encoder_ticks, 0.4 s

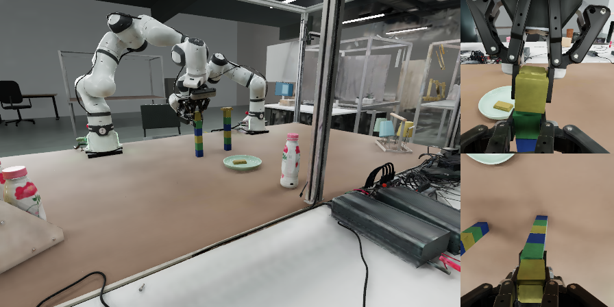R joints -66 -31 100 -117 47 102 14, 328 -116 215, -31 11 -95, 0 -99 -12, 32. L joints 50 -64 -119 -102 34 140 -117, 325 -110 172, 96 0 -29, 0 -100 0, 32. Camera 1441 -610 386, -81 51 -29, 53 85 0
1301,1698,3191,722,2587,3209,2204,32,2617,1322,692,886,2436,3636,711,32

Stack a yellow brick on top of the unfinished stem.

1276,1684,3223,750,2591,3193,2225,0,2618,1322,690,885,2435,3640,709,0
